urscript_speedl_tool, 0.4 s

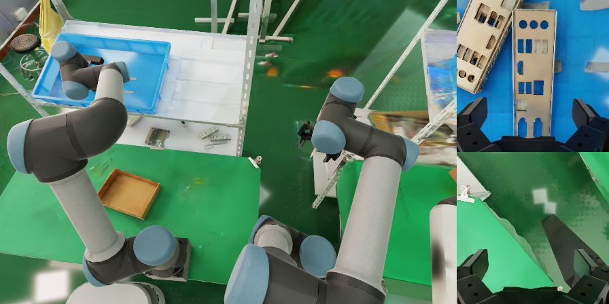R 311 754 458, 1 100 -2, 71 -3 -71, 85. L -536 884 841, 6 96 28, 98 0 -20, 85. Camera 1311, 2 86 51, 100 -3 0

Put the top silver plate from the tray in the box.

speedl(in_tool([0.000, 0.000, 0.000, 0.00, 0.00, 0.00]), a=5) # right
rq_move(0) # right
speedl(in_tool([-0.001, 0.000, 0.000, 0.00, 0.00, 0.00]), a=5) # left
rq_move(1) # left
